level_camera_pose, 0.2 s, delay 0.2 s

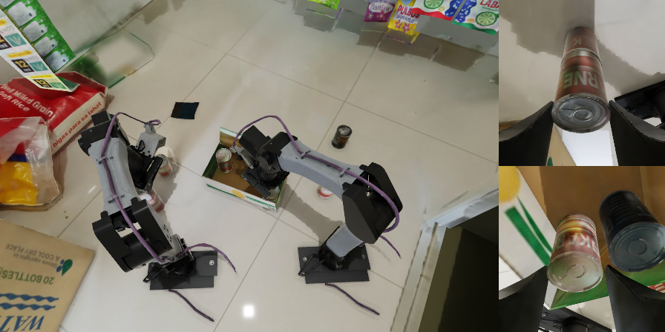R 54 812 363, -12 98 13, 68 -1 73, 57. L -325 741 345, 7 99 15, 91 0 -42, 53. Camera 900, -1 88 48, 100 2 0
R513703341488598513568499573057 L419685336507599515591500458053

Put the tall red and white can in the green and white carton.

R515688342477594525569498572082 L423673336503597526588510453040
